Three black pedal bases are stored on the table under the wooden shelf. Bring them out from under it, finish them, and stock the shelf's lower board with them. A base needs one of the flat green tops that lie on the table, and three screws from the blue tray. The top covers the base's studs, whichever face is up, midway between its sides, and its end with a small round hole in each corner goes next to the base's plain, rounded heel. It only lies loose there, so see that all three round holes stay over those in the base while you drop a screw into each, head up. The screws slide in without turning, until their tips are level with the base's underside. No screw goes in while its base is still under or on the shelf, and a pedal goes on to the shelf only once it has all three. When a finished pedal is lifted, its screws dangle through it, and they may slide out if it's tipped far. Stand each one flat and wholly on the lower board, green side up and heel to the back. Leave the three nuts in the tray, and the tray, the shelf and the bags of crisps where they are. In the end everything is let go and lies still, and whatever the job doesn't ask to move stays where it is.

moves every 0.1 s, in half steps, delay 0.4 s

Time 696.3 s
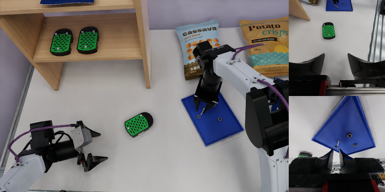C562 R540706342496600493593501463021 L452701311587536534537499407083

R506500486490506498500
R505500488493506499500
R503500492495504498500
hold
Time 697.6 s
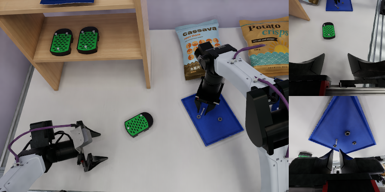C562 R541705340496599489591499460021 L452701311587536534537498407083

R507512519500506500500
R505510515
R506508513500504500500
R506510508
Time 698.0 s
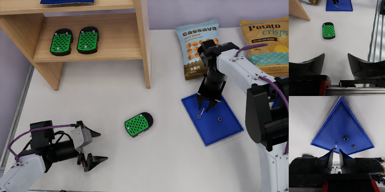C562 R543707344495599489590500456021 L452701311587536534537498407083

R504514505
R504512503497502499500
R501510502
R499506503
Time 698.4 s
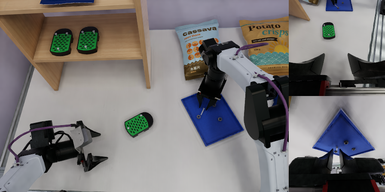C562 R543709346495599490589500454021 L452701311587536534537498407083

hold
hold
hold
R500506500
